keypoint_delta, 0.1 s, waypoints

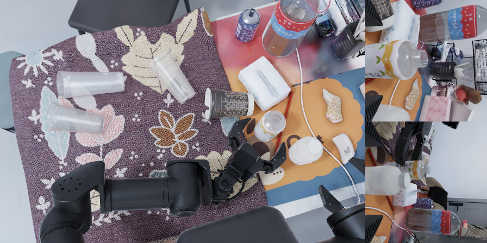R 392 919 106, -62 18 76, 77 0 63, 108. L 241 953 220, 56 39 73, 79 1 -61, 108. Camera 1030, 0 97 25, 100 0 0

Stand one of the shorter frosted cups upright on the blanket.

R501499501502500503495501497 L466470481490512508486528488
